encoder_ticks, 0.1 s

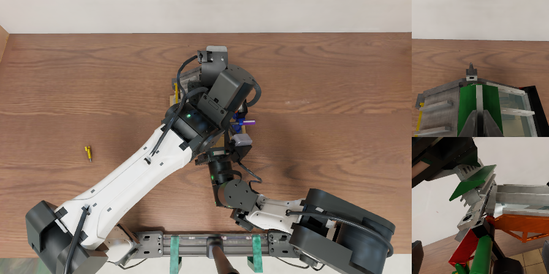R joints 64 98 26 83 50 23, 291 13 211, 97 19 12, 22 -83 -51, 92. L joints -46 93 83 -30 -37 -29, 394 17 277, 86 1 -52, 2 -100 2, 5. Camera 62 32 784, 33 -1 -94, 0 -100 0
2781,3165,2341,2992,2619,2305,92,1521,3101,2990,1702,1632,1722,5

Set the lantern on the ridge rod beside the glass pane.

2782,3167,2343,2991,2619,2304,92,1527,3107,2995,1699,1614,1728,0
